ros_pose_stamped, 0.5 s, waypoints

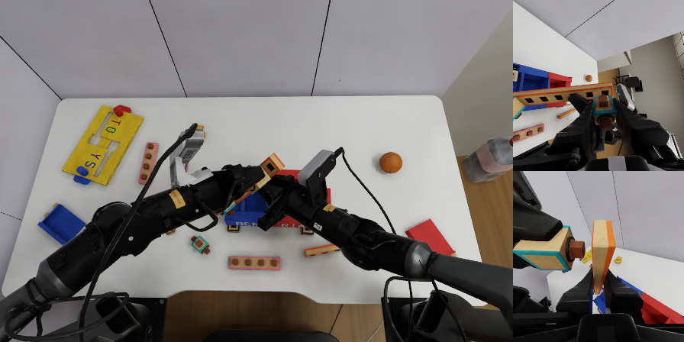R 249 23 265, 60 78 -19, 70 -62 -35, 15. L 226 36 336, 49 -76 -43, 3 -48 88, 31. Camera 12 8 854, 40 3 -92, 0 -100 -4
right_pose: {position: {x: 0.2493, y: 0.0225, z: 0.2655}, orientation: {x: -0.741, y: -0.208, z: -0.513, w: 0.380}}
right_gripper: {position: 0.0154}
left_pose: {position: {x: 0.2262, y: 0.0356, z: 0.3356}, orientation: {x: 0.832, y: 0.143, z: 0.212, w: 0.491}}
left_gripper: {position: 0.0310}

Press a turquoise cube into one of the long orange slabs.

right_gripper: {position: 0.0000}
left_pose: {position: {x: 0.2303, y: 0.0330, z: 0.3380}, orientation: {x: 0.831, y: 0.142, z: 0.215, w: 0.494}}
left_gripper: {position: 0.0000}
